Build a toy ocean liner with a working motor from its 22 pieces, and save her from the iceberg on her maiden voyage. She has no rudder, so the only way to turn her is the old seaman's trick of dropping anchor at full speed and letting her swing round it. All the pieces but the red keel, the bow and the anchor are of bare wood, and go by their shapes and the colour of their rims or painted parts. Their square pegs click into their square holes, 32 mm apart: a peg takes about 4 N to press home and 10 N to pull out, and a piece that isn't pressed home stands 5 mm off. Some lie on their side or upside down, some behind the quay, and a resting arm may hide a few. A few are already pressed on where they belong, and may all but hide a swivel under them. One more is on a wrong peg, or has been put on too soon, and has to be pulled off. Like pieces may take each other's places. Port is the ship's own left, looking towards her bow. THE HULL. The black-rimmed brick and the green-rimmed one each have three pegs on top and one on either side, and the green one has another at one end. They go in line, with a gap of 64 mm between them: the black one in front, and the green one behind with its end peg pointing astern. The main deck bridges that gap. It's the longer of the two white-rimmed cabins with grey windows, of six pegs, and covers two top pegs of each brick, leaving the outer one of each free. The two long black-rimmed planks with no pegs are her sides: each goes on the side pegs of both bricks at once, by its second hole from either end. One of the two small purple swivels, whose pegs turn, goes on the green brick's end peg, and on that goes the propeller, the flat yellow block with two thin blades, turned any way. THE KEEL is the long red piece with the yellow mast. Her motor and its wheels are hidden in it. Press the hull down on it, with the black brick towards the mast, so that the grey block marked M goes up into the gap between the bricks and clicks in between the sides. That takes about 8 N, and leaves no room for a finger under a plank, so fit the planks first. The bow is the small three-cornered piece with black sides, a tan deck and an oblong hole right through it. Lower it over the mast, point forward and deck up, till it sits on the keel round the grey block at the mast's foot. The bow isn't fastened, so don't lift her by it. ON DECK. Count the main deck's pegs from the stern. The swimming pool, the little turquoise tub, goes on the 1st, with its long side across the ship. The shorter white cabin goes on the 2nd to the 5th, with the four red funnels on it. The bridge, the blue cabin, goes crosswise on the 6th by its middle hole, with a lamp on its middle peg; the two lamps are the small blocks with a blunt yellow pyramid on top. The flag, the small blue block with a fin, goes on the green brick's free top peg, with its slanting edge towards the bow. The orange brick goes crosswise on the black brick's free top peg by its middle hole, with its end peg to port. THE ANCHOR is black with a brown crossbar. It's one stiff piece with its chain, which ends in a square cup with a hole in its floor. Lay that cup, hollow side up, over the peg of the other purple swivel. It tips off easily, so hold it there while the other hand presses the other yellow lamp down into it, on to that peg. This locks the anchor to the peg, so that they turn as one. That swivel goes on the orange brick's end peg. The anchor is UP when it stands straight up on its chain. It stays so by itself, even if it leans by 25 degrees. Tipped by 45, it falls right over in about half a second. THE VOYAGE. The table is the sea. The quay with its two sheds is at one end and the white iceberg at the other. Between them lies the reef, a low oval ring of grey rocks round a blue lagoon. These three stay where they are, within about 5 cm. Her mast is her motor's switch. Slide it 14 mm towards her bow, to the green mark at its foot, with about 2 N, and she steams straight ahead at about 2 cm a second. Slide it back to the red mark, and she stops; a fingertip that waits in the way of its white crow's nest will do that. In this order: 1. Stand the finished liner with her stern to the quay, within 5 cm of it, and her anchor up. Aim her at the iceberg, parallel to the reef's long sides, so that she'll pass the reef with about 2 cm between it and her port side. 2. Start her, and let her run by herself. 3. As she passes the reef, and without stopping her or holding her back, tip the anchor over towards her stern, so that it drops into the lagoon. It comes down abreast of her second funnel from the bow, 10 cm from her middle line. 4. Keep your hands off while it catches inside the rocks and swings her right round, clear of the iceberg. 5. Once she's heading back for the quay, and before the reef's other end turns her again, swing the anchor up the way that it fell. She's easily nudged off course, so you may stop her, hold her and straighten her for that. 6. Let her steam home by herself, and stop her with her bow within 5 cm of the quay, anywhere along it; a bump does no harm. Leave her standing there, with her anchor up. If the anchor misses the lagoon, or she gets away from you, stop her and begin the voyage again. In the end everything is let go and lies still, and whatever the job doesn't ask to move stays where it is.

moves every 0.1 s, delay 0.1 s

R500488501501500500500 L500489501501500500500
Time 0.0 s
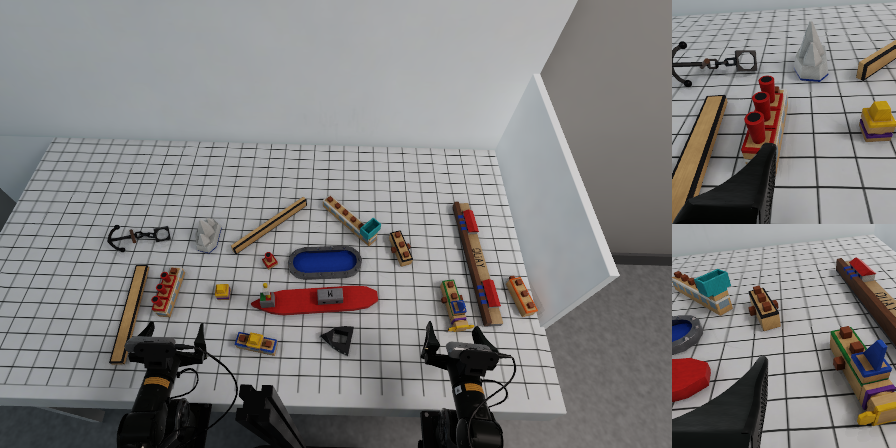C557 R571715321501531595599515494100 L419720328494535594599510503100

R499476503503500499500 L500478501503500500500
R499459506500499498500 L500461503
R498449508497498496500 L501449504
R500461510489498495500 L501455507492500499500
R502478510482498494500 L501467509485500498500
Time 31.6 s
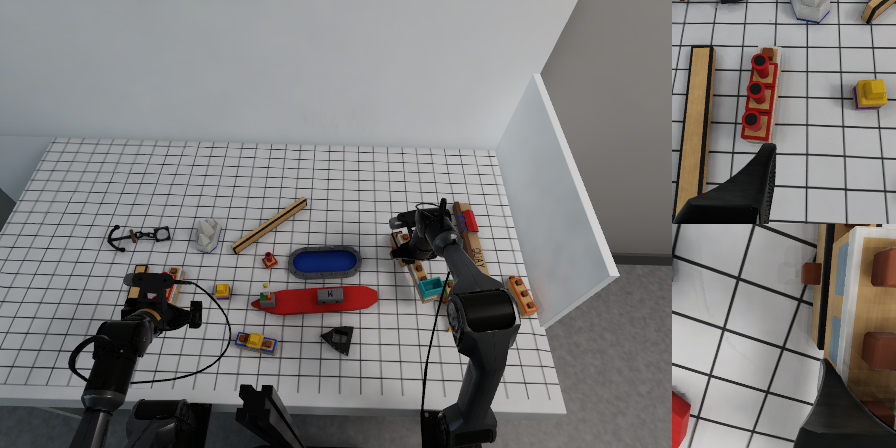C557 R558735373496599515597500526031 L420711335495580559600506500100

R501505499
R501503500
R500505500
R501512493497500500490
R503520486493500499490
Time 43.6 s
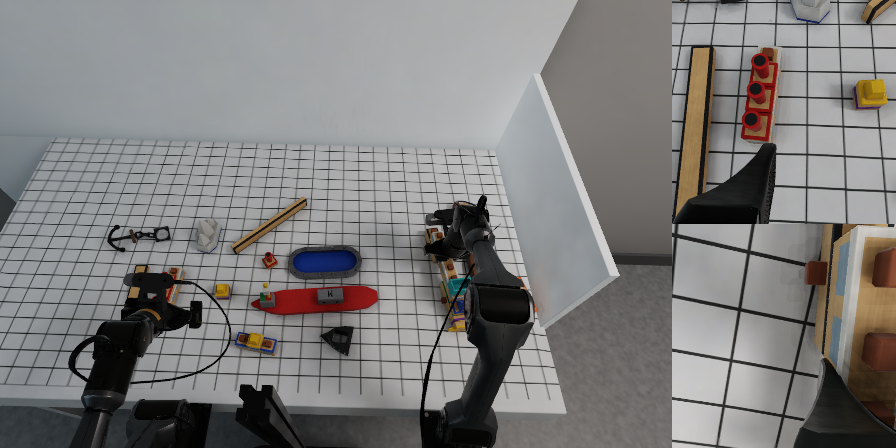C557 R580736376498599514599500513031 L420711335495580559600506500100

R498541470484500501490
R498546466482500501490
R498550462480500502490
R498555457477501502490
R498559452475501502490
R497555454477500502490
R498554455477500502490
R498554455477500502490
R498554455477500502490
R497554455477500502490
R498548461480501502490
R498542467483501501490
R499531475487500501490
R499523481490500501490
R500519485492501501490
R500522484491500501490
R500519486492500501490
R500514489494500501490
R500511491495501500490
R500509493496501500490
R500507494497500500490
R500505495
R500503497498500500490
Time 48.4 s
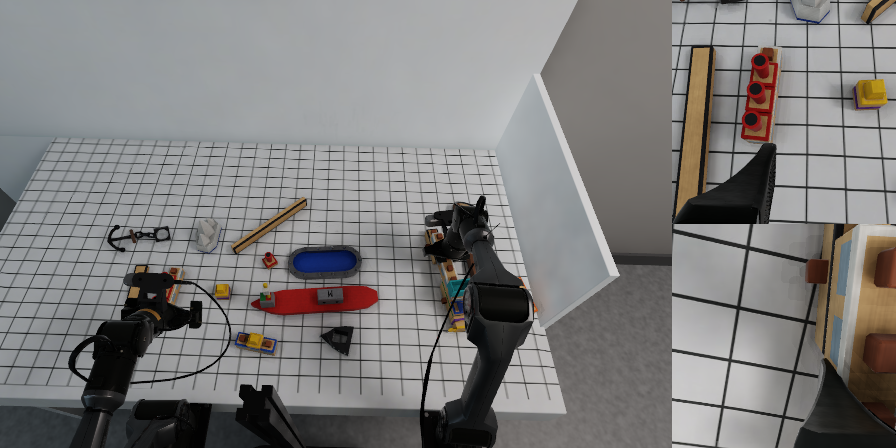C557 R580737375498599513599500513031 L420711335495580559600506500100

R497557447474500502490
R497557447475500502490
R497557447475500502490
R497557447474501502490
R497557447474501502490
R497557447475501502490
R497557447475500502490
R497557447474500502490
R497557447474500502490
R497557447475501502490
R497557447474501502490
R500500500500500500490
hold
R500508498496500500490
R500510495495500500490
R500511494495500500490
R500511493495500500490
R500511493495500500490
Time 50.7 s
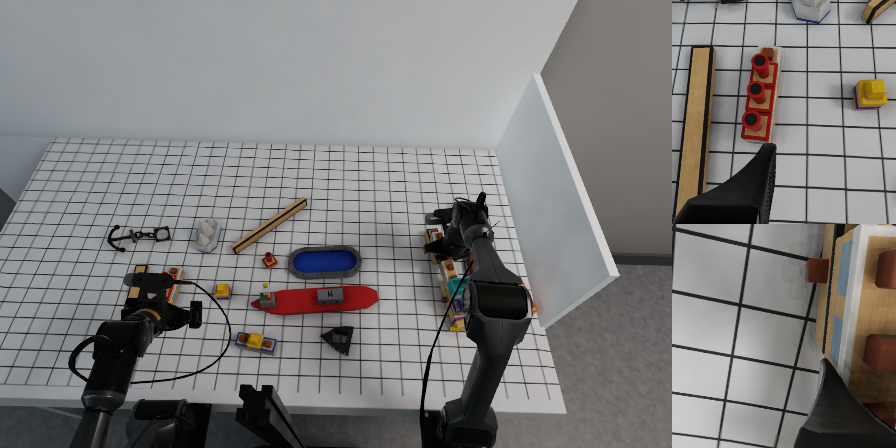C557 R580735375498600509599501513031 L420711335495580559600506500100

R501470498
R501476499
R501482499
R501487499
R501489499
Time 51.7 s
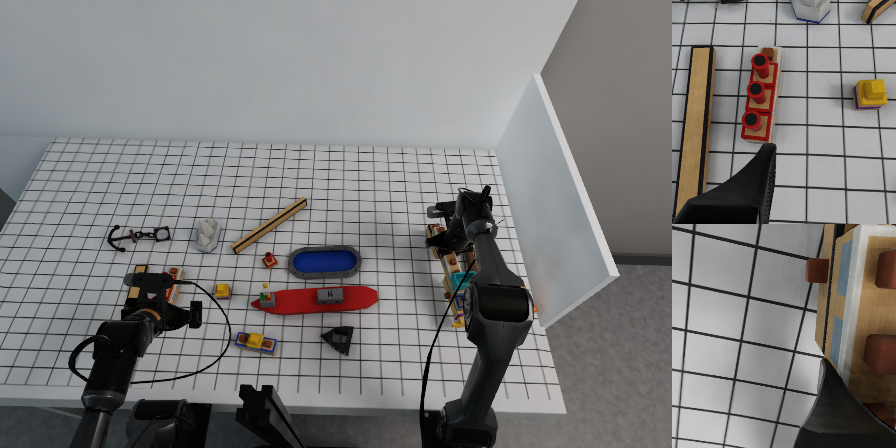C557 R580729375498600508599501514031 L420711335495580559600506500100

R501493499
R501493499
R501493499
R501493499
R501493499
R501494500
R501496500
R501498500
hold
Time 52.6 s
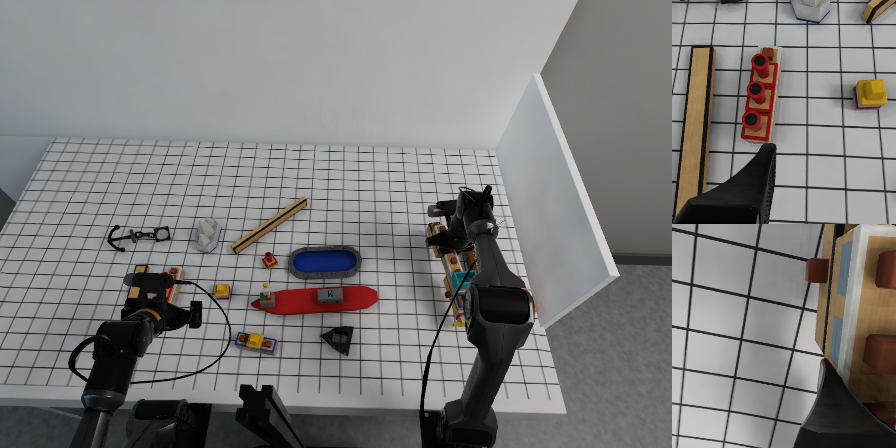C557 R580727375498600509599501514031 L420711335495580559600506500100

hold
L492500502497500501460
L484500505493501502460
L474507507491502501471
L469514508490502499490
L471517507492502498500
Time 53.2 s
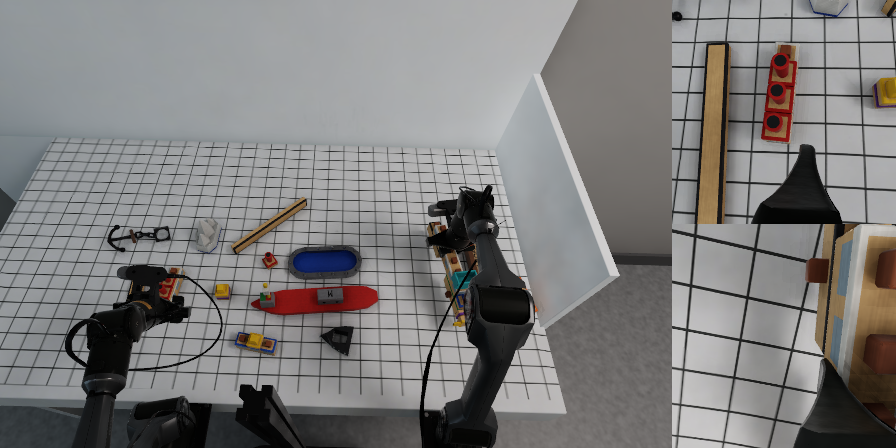C557 R580727375498600509599501513031 L412713337493585552600509499057

L470518506494502497500
L467518506497502497500
L466517506499501497500
L465517506
L463517505503499498500
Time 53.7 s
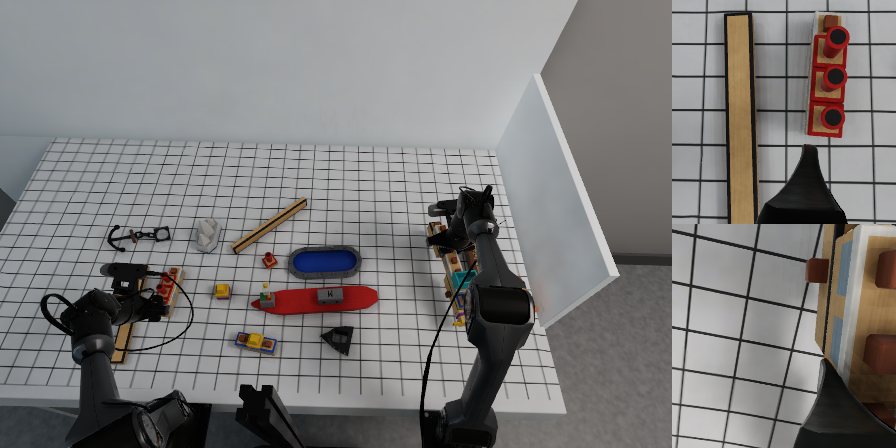C557 R580727375498600509599501513031 L399722339498590544600504497057

L464516504504499498500
L465519503504498499500
L468520502504498500500
L471520501504498500500
L480515500503498500500
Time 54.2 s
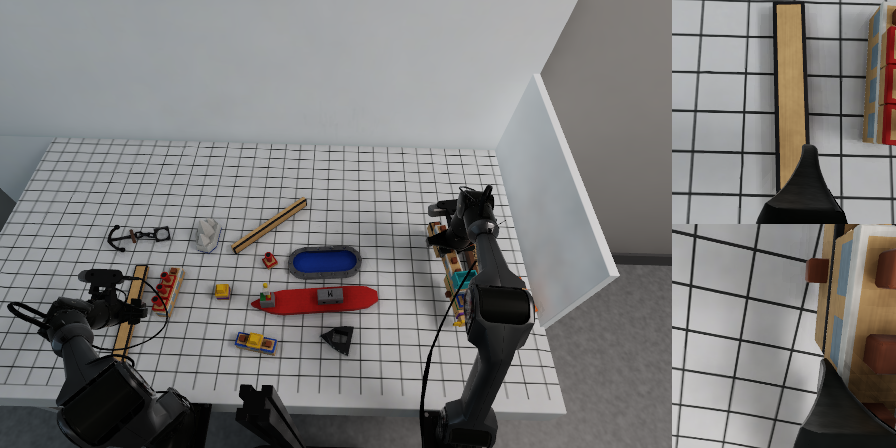C557 R580727375498600509599501513031 L385730340499588548600502499057

L488515499
L492516498
L493516498501498499500
L494514498
L495512499500497500500
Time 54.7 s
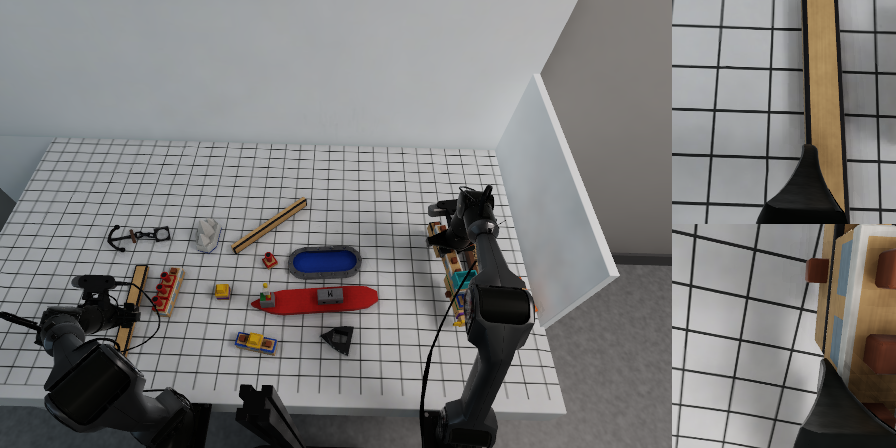C557 R580727375498600509599501513031 L381735340498587549600502499057

L497509499
L499509499
L500510499
L501511499
L501510499
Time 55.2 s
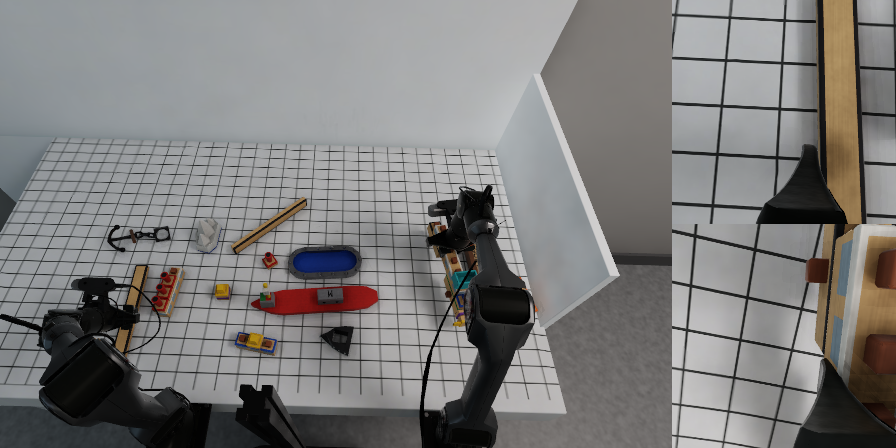C557 R580727375498600509599501513031 L379738340497587549600503501057

L501507499
L501504499
L502503499
L502502498
L502502498
L502502498
L502502499
L502502499
L502502499
L502502499
L502502499
L501502499
L501501499
hold
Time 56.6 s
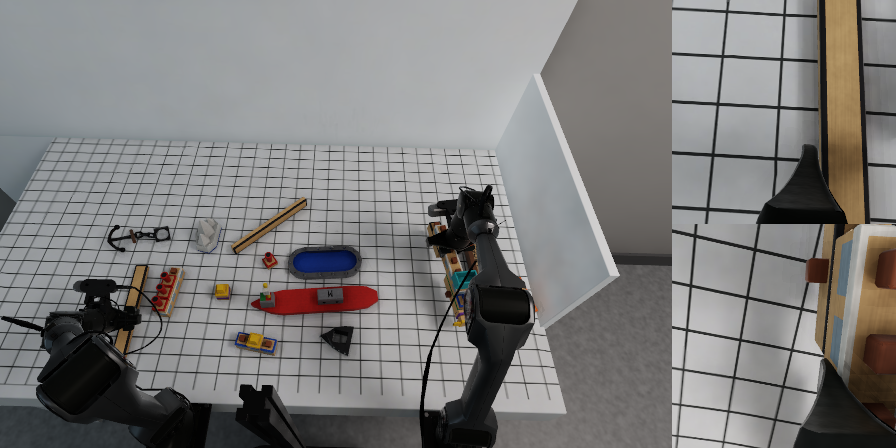C557 R580727375498600509599501513031 L379740340497587549600503502057

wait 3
R496495502502497498490
R491490505504494497490
R482486505507488494490
R473485505509483492490
R468485504510479491490 L498507503500499500500
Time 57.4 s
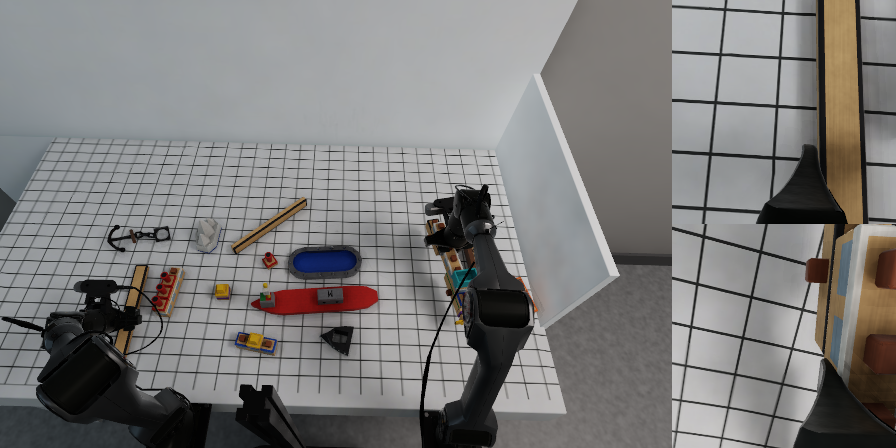C557 R577723375502599512598495521031 L380740340497587549600502502057

R467487506512478491490 L496514507500498500500
R467488508513477491490 L496518508
R467487509515476492490 L498518510
R466487510516476492490 L499515509
R465487510516475493490 L500512508
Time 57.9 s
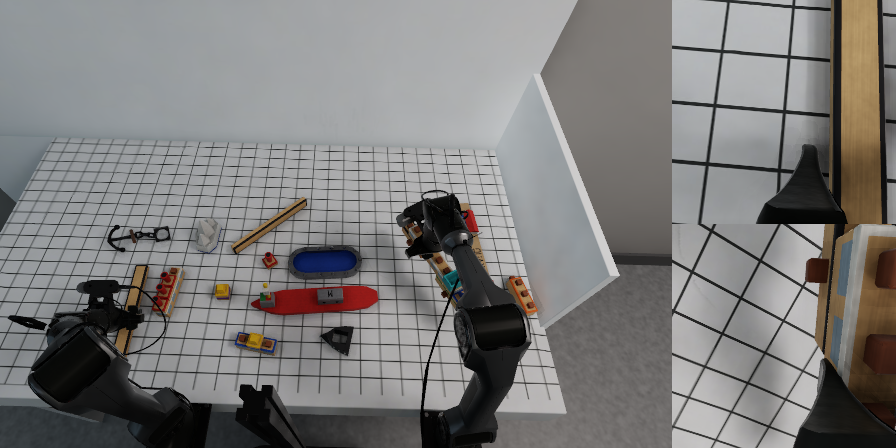C557 R564718371510597520586481548031 L378746343496587549600502505057

R465487509516475493490 L501507505
R464487508516475494490 L501504503
R463487506516474494490 L501502501500501500463
R462487505516474495490 L501501501500501500463
R461486504516474495490 L501501501500501500477
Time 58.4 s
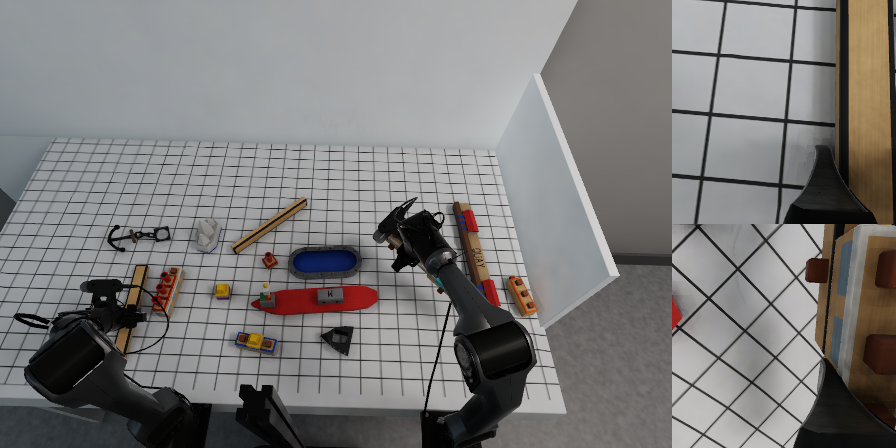C557 R553713367513593534565466568031 L378748344496587549600502505031

R460486503516473496490 L501501500499500500489
R460486501516473496490 L501491500499500500489
R459487499516472497490 L501481500500501500489
R458487498516472497490 L504470503501502500490
R457487496515472497490 L507463508502504499490
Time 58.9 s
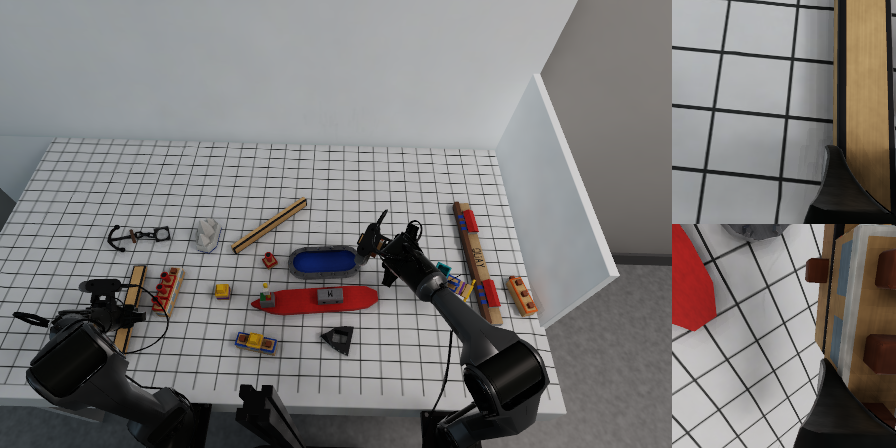C557 R542710362510587548539453579031 L378745343495587548600503505031

R459488497514474499490 L515463514504506496490
R462489497513476500490 L524465518504509495490
R464490497512478500490 L529467520505510494490
R465490496512478501490 L533469521504511494490
R464491494512478501490 L535471521504511494490
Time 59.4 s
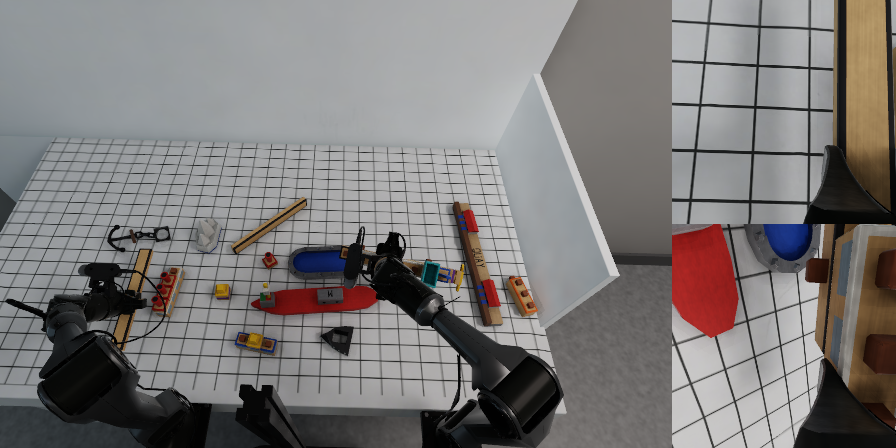C557 R534707358503582557516443581031 L387732350506585553600496497031

R463491493511478501490 L537471521504511493490
R468492497509482502490 L526479514503508495490
R469493496509482503490 L527480514503508495490
R467493493509481503490 L532479516503509495490
R465493490510479502490 L539475519504510493490
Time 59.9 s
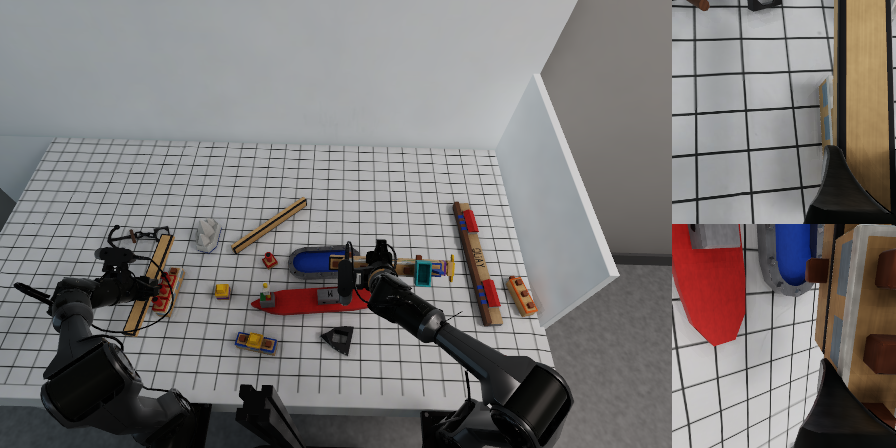C557 R528706354496577563500437577031 L399725356518582554598489484031

R467493493508482503490 L529479514503508495490
R467494492508482504490 L530480512503508494490
R466495489508480504490 L535480512502509494490
R465495485508478503490 L542478513503510493490
R467495488507482504490 L532482510502507494490
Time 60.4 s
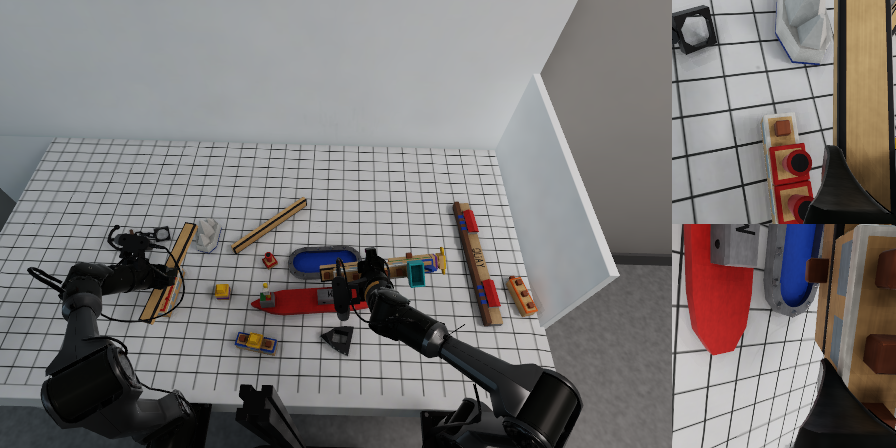C557 R523705349488573567485432571031 L413720360531579553594481473031

R467495487507481504490 L532482508502507494490
R467496485507480504490 L536481508502509494490
R465497481507478503490 L544479509501511493490
R468497484505482504490 L533483507501508494490
R468498482505481504490 L534484505500507494490
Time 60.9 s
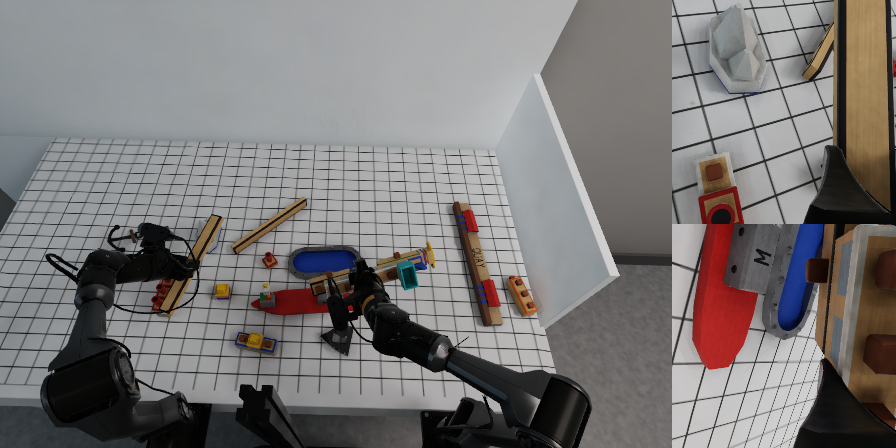C557 R518705345479569569472428563031 L426715363542576549589475462031

R467499479505480504490 L537485504500508494490
R466501475506477504490 L545484503500510493490
R469500480504481504490 L534487502500508494490
R470502478504481504490 L534488500499508494490
R470504475503480503490 L538487499498509493490
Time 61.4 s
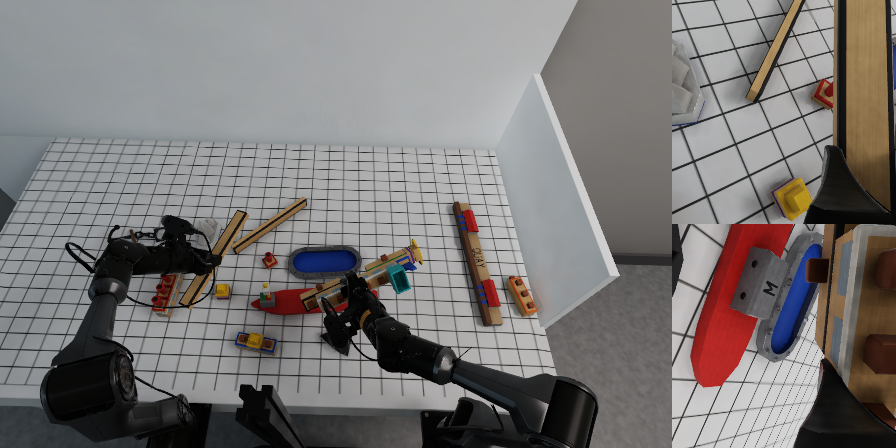C557 R513705340469565569462425554031 L440711363552573544583469454031

R469507470504477503490 L545486498498510493490
R472505475502480503490 L534488498498508494490
R474507476501482504490 L534489497498508494490
R475510475500483503490 L538489495498508494490
R475514472499482503490 L545487493497510493490
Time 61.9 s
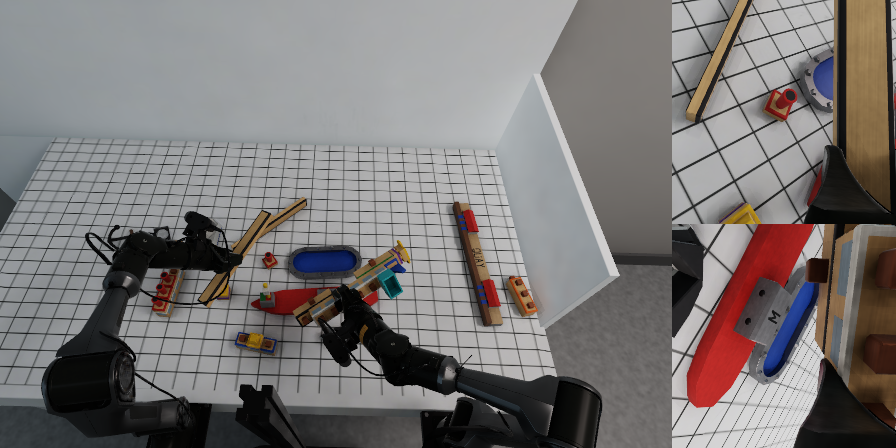C557 R509708334460562568454422544031 L454709362561570536575462447031

R477511475498484503490 L534489494498508495490
R480511478497486503490 L534489493498508495490
R482511480497488502490 L537490490497508495490
R484513480497488501490 L544489488496509494490
R485512482496489501490 L533490491497507495490
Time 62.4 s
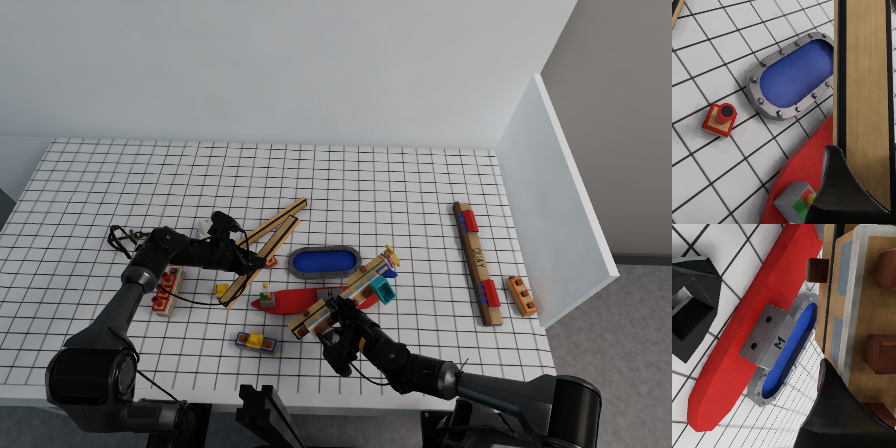C557 R506710330454560565452421539031 L469706358569568526567455441031

R485510483496490501490 L533491489497507495490
R486509484496491501490 L536491486497508495490
R487508485496492501490 L542491483496510494490
R487508485496492501490 L531491488497507495490
R487508486496492500490 L531492486497507496490
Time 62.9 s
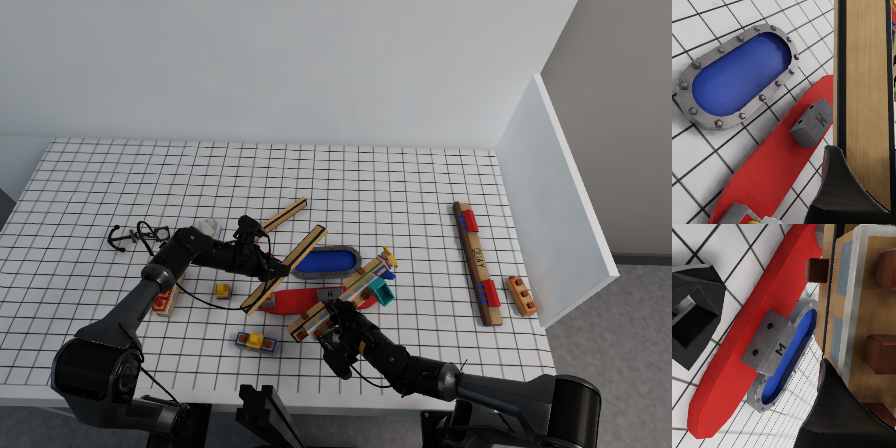C557 R506711330452560564452421538031 L483705352574565515558448437031

R488508486496492500490 L533493484496507496490
R488508486496491500490 L536493482496507496490
R488508486496492500490 L528493486497506497490
R487508486496492500490 L523496489499504497490
R487508486496492500490 L519498492499503498490
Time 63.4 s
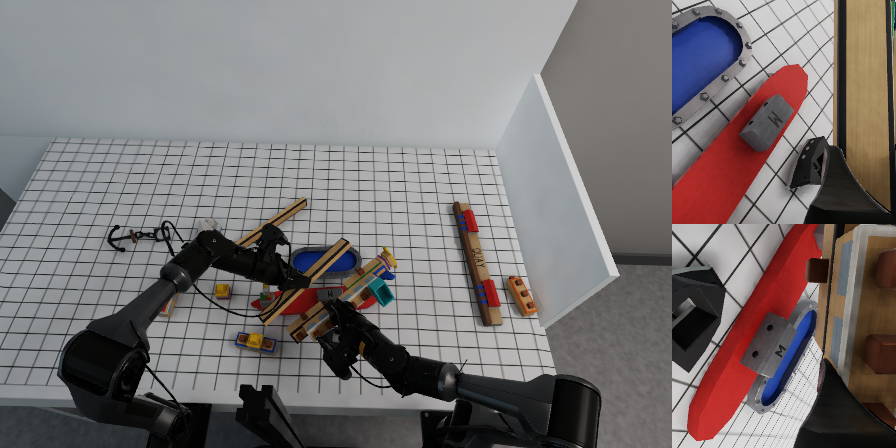C557 R506711329452560564452421538031 L494705345577563505551443436031

R488508487496492500490 L518500492499502498490
R488508487496492500490 L515502493
R488508486496492500490 L512501494500501498490
R487508486496492500490 L508500496
R487508486496492500490 L507502497
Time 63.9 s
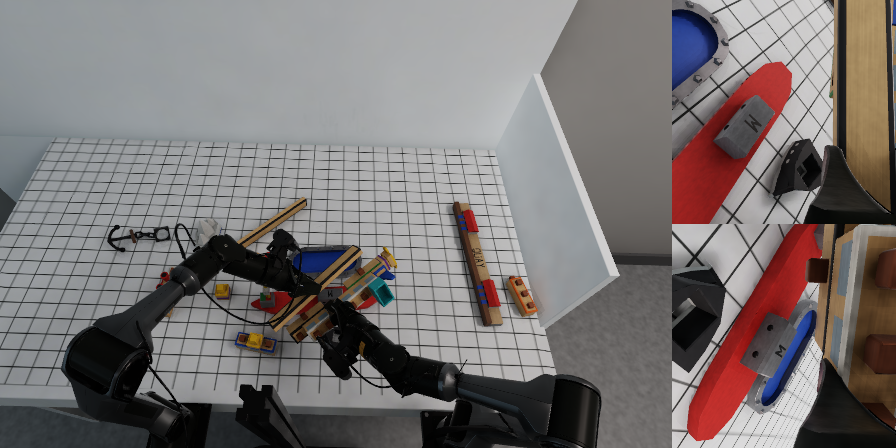C557 R506711329452560564452421538031 L499706342578562503549441436031

R488508486496492500490 L507503497
R488508486496492500490 L507505497
R488508487496492500490 L507505497
R488508487496492500490 L506503497
R488508486496492500490 L504501498
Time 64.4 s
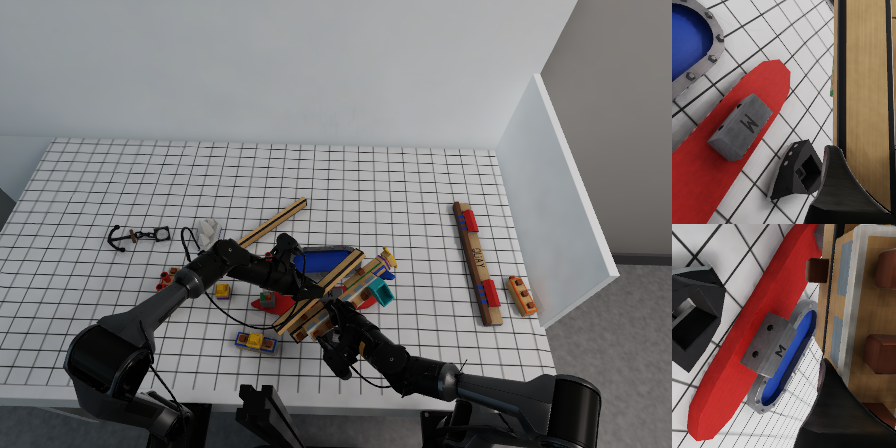C557 R506711329452560564452421538031 L500708341578562503549441436031

R487508486496492500490 L503499499
R488508486496492500490 L502498499
R488508486496492500490 L502498499
R488508486496492500490 L502498499
R488508487496492500490 L502498499
R488508487496492500490 L502498499
R488508486496492500490 L502498499
R487508486496492500490 L502498500
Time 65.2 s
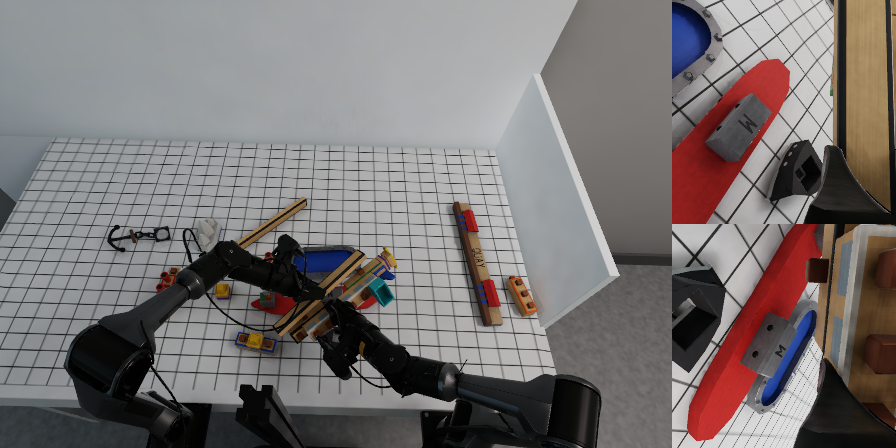C557 R506711329452560564452421538031 L501708340579562503548441435031

R488508486496492500490
R488508486496492500490
R488508486496492500490
R488508487496492500490
R492505491497494500490 L502498502500501500490
R494503494498496500490 L504497503500502500490
R496502496499498500490 L504496504501503500490
R496500497 L503497503
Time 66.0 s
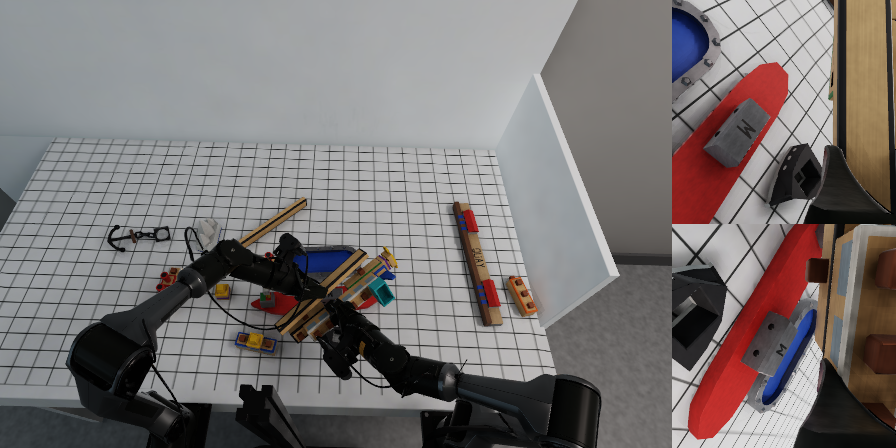C557 R506711330453560565452421538031 L502708342579561503548441435031

R494501495499497501490 L504497502500504500490
R490502492498495501490 L505497501500505500490
R489502491497494501490 L504497500500505500490
R488503490497493501490 L504496500501505500490
R488503489497493501490 L504497500501506500490
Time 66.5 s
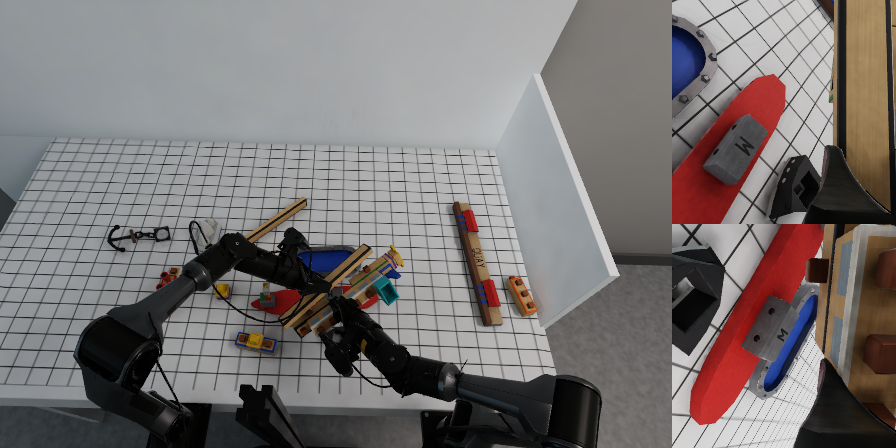C557 R508711331456560567453421539031 L504706344580560501545441433031

R487502490498493502490 L503498499501505500490
R487502490498493502490 L501499497500504501490
R487502490497493502490 L499500496500503501490
R488503489497493501490 L499500496
R488503489497493501490 L499500496
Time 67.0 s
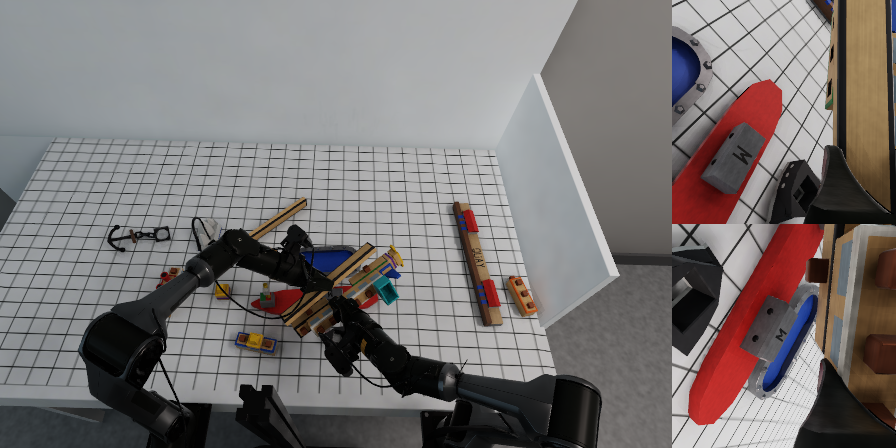C557 R508711331456559567453421539031 L505706344580560500543442432031

R488503489497493501490 L499500497
R488503489497493501490 L499500497
R488503490498493501490 L499500496
R487502490498493501490 L499500496
R487502490498493501490 L499500496
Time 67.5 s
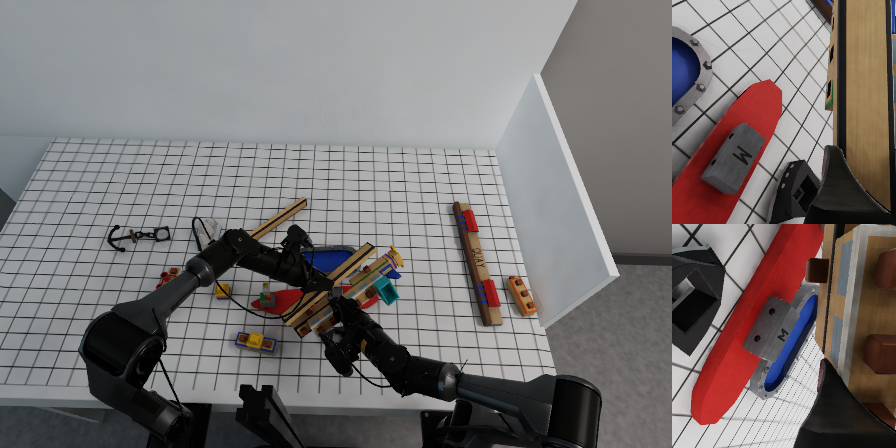C557 R508711331456560567453421539031 L505706344580560500543442431031

R488503490497493501490 L499500496
R488503490497493501490 L499500496
R487503489497493501490 L499500497
R487502489497492501490
R487502489498493502490
R486502489498493502490
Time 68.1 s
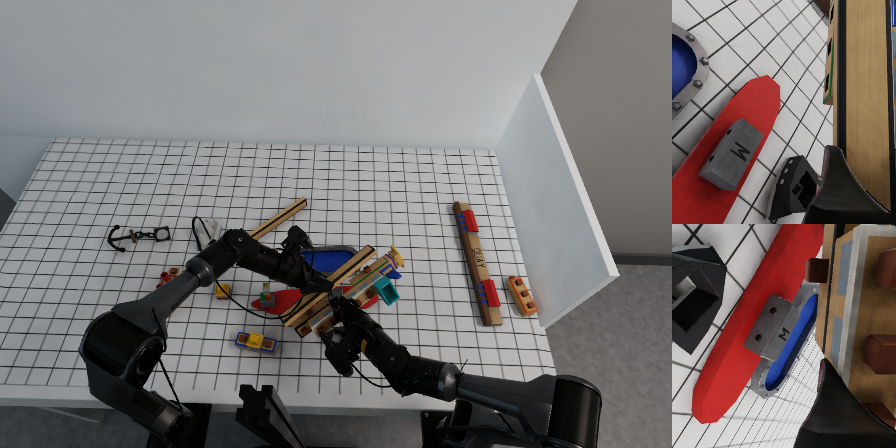C557 R508711331456560567452421539031 L505706343580560498543442431031

R487502490497493502490
R488503490497493501490
R487503489497492501490
R487503489497492501490
R487503489497492501490
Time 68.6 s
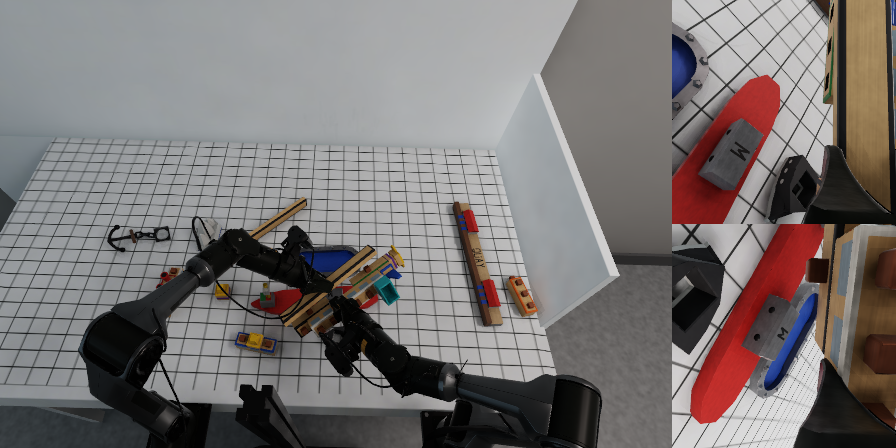C557 R508711331456560567453421539031 L505706343580560498542442431031

R487503489497493502490
R486503489497493502490
R486503489497493502490
R487503489497492501490
R487503489498492501490
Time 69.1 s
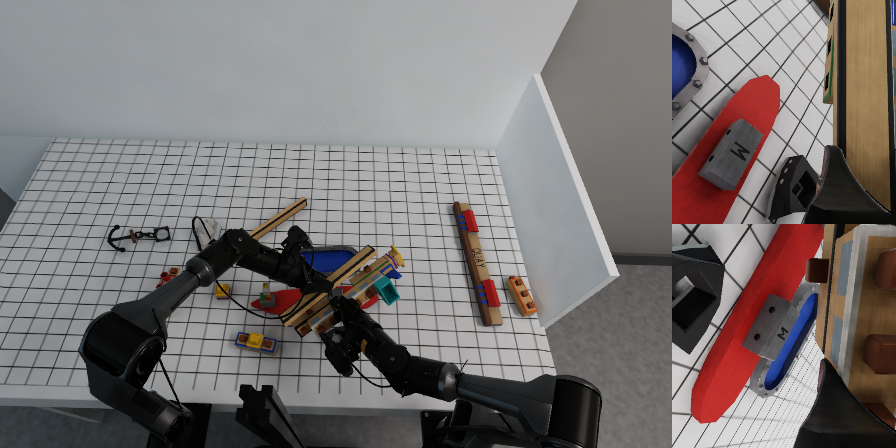C557 R508711331456560567453421539031 L505706343580560498542442431031

R486503489498492501490 L502499502500501499490
R487503489497492501490 L505499503501503499490
R487503489497493501490 L506499504501504499490
R487503489497492501490 L507499504501504499490
R487503489497493502490 L507499503501505499490
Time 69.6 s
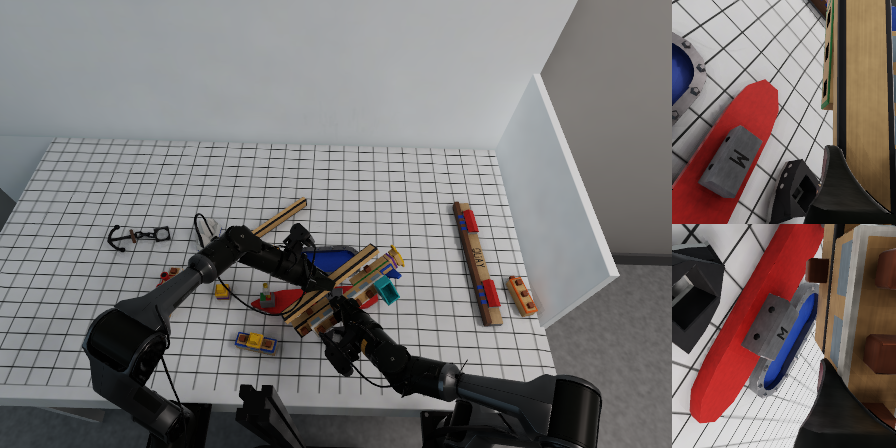C557 R508711331456559567453421539031 L506705345580560496540442429031

R487503489497493502490 L506500501501504499490
R487503489497492502490 L503501500
R487503489497492501490 L502501499
R487503489497492501490
R486503488497492501490
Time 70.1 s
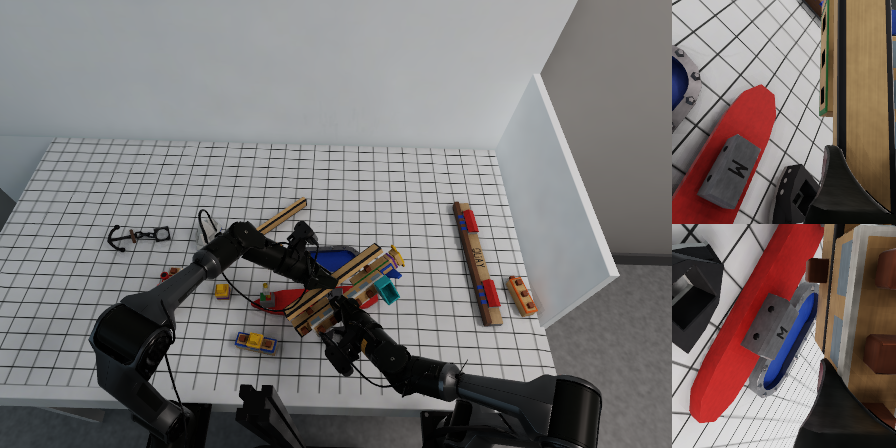C557 R508711332456559567453421539031 L508705345580559494537442428031

R486503489497492502490
R486503489497493502490
R486503488497492501490
R486503488497492501490
R487503489497492501490
R487503489497493502490
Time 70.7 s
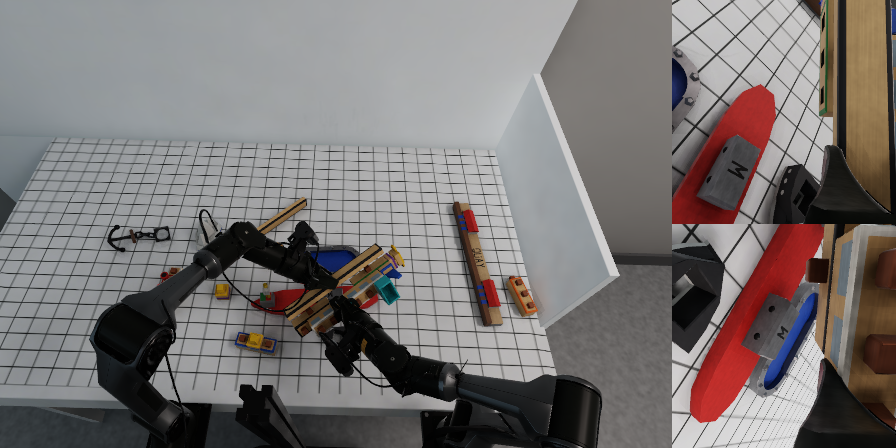C557 R508711332456560567453421539031 L508705345580559494537442427031

R486503489497493502490
R486503489497493502490
R486503489497492501490
R487503489497492501490
R486503489498492501490 L501501499
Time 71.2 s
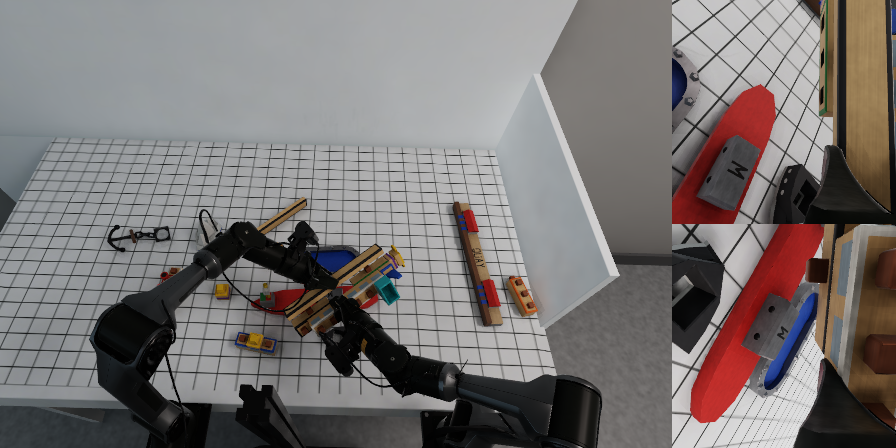C557 R508711332456560567453421539031 L508705345580559494537442427031

R486503489497492501490 L502502499
R486503489497492501490 L503503498
R486503489497492501490 L503504499
R486503489497493502490 L502505499
R486503489497493502490 L502507500
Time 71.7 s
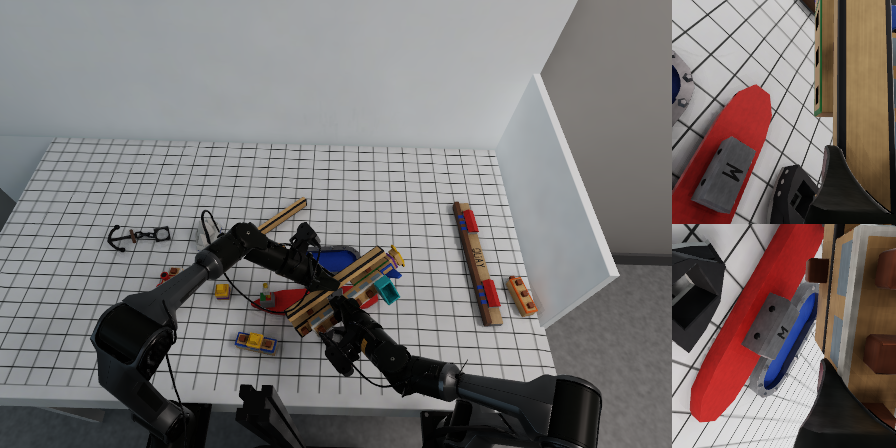C557 R508711332456560567453421539031 L509706344580559492535442427031

R486503489497492502490 L502508500
R487503489497492501490 L501508500
R486503489497492501490 L501509499499498501490
R486503489497492501490 L501510498
R486503489497492502490 L501509498499499502490
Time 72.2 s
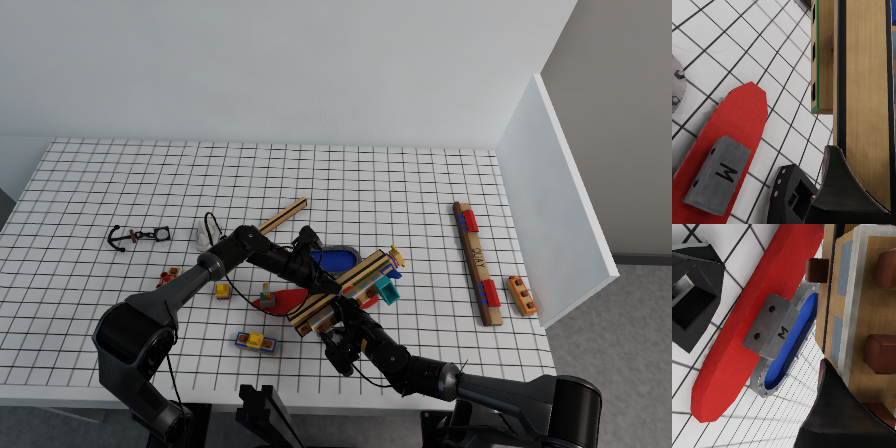C557 R508711332456560567453421540031 L510707342581559492535442427031

R486502489498492501490 L500511497
R485502488498492501490 L500512496498500502490
R485502488498492501490 L500512496497500502490
R486501490498492501490 L500511496497500502490
R485501490498492501490 L499511496498500502490
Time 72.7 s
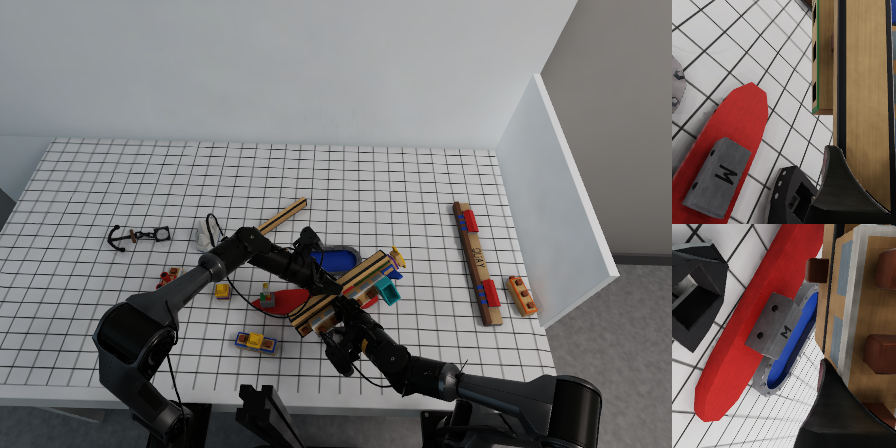C557 R509711331457560567453421540031 L510707342581559492535442426031

R485501490498492501490 L499510496498500502490
R485501489498492502490 L499510496498500502490
R485501490498492502490 L499510497498500502490
R485501490498492502490 L499510496498500502490
R485501490498492501490 L499510496498500502490
R485500489498491501490 L499510497498500502490
R484500489498491501490 L499510497498500502490
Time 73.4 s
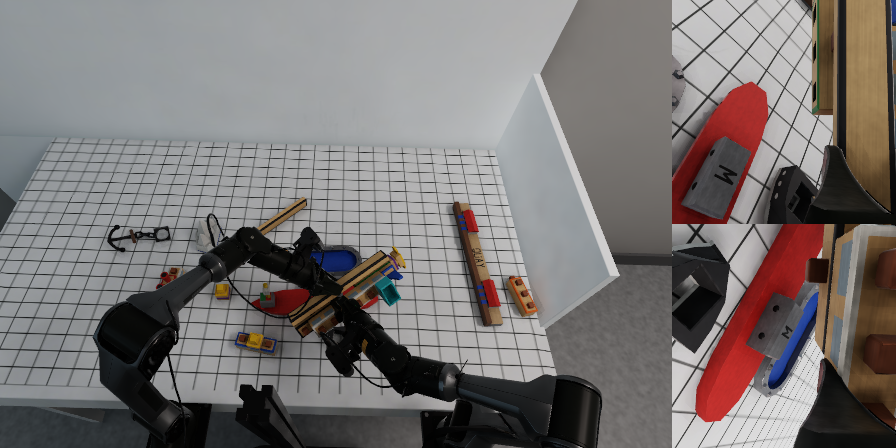C557 R509711331457560567453421541031 L510708342581559492535442427031

R484500489498491502490 L499510496498499502490
R484500490499491502490 L499509497498499502490
R484500490499491502490 L498509497498499502490
R484499490499491501490 L498509497
R484499490499491501490 L498509497
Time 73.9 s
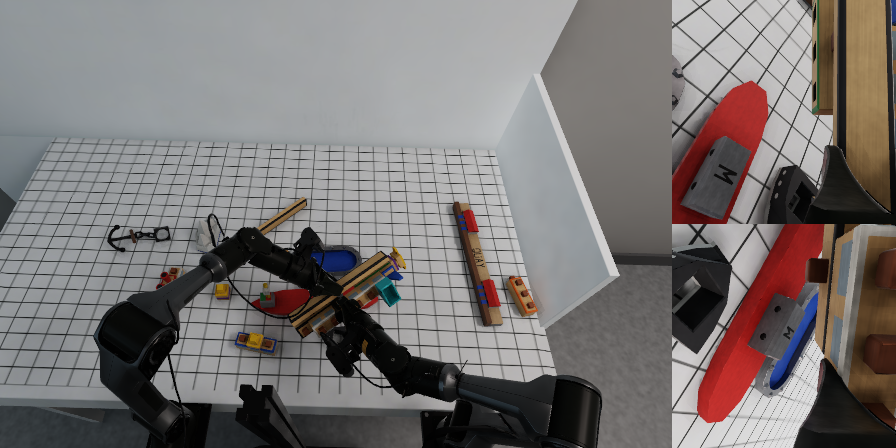C557 R509712331457560567454421541031 L510708342580559491535442427031

R484499490498491501490 L498509497
R484499490498492501490 L498509497
R484499490499491501490 L499508497
R484497491500492502490 L499506499
R484497491500492502490 L499504499
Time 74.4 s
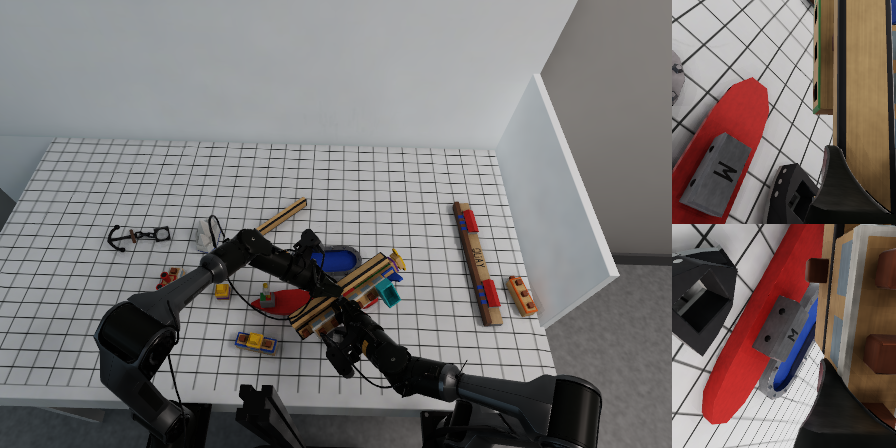C557 R509712331457561566453422542031 L510709342580559492536441427031

R484496492500492502490 L499504499
R484496492500492501490 L499504499
R484496492500492501490 L499504499
R484496492500492501490 L499504499
R484496493500492502490 L499503499
R484496493500492502490 L499503499
R484496493500492502490 L499503499
R484496492500491501490 L499503499
